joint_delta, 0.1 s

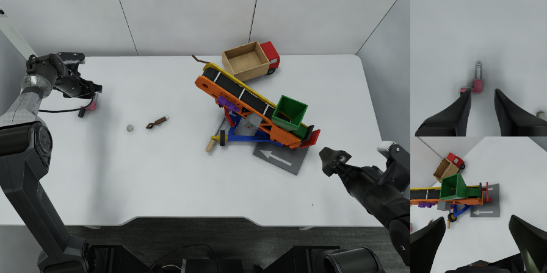R joints 13 36 -37 -4 51 46, 195 -277 258, 70 11 -70, -36 -80 -48, 90. L joints 12 124 -95 -6 50 20, 479 381 79, 26 -2 -97, -8 -100 0, 32. Camera 2 -3 847, 40 2 -92, 1 -100 -2

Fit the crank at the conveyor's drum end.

R500500501500498500499 L503521471498505509498
